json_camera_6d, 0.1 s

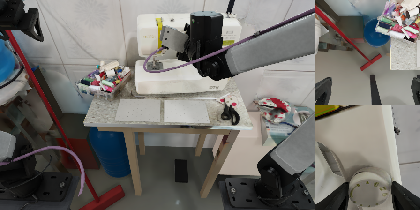R 97 -222 604, -7 -58 81, 23 -80 -55, 47. L -359 -182 488, 0 34 94, 100 3 -2, 90. Camera 504, 1 -73 -69
{"right": {"position": [0.097, -0.222, 0.604], "rotation": [-0.969, -0.151, -0.195, 0.235, -0.804, -0.546], "gripper": 0.047}, "left": {"position": [-0.359, -0.182, 0.488], "rotation": [0.035, -0.939, 0.343, 0.999, 0.032, -0.015], "gripper": 0.090}}

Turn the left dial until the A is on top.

{"right": {"position": [0.098, -0.221, 0.604], "rotation": [-0.666, -0.574, -0.476, 0.741, -0.578, -0.340], "gripper": 0.044}, "left": {"position": [-0.359, -0.182, 0.488], "rotation": [0.035, -0.939, 0.343, 0.999, 0.032, -0.016], "gripper": 0.090}}
